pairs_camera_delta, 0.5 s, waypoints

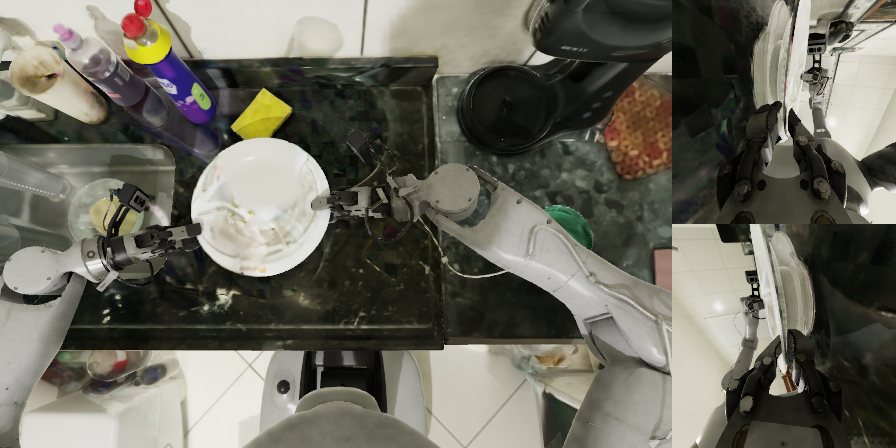R -37 -34 647, -94 5 34, 34 16 92, 6. L -264 12 649, 92 -29 25, 18 -24 -95, 7. Camera 857, -3 -17 -99

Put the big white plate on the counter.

R: position x=-2 y=+2 z=-4 rotation rx=+0.2 ry=-0.6 rz=-0.3 grip=-6 | L: position x=+1 y=+0 z=-1 rotation rx=+0.0 ry=+0.0 rz=+0.0 grip=+6
